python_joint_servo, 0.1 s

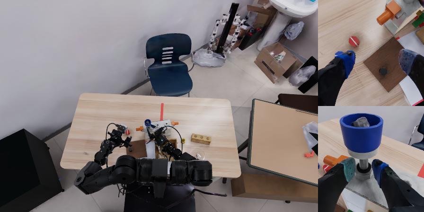R joints 21 8 -60 57 25 -8 22, 345 95 153, 76 65 -11, 65 -76 1, 22. L joints 28 -61 -4 110 -52 -11 29, 270 229 182, 63 -32 -71, -45 -89 0, 59. Camera -176 15 1324, 50 2 -86, 4 -100 1
right.servo_j([0.361, 0.139, -1.039, 0.991, 0.433, -0.131, 0.378])
right.gripper.move(0.022)
left.servo_j([0.481, -1.058, -0.064, 1.912, -0.907, -0.190, 0.501])
left.gripper.move(0.059)

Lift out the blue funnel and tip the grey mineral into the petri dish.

right.servo_j([0.372, 0.120, -1.035, 0.962, 0.440, -0.122, 0.382])
right.gripper.move(0.023)
